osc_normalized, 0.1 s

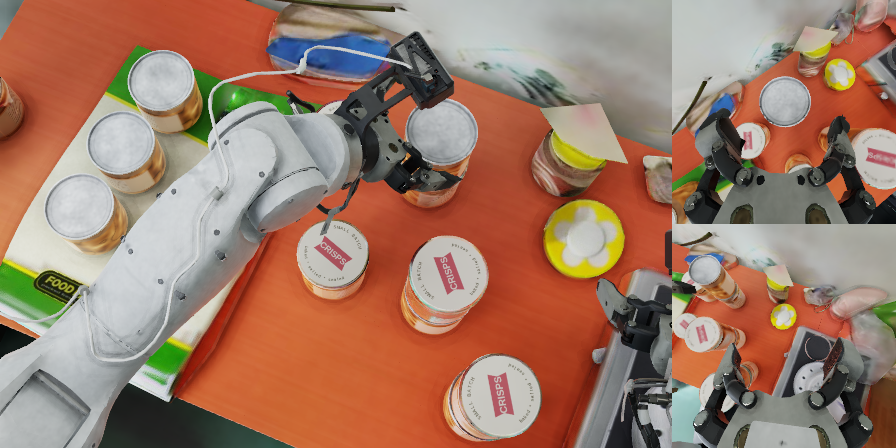R 445 -271 255, 75 14 -64, 18 -98 0, 120. L 579 -11 189, 55 -54 -64, -71 -71 0, 119. Camera 193 1 1051, 29 7 -95, 22 -98 0

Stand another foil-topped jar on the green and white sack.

[0.000, 0.000, 0.000, 0.000, 0.000, 0.000, -1.00, 0.026, -0.021, -0.056, 0.000, 0.000, 0.000, -0.99]
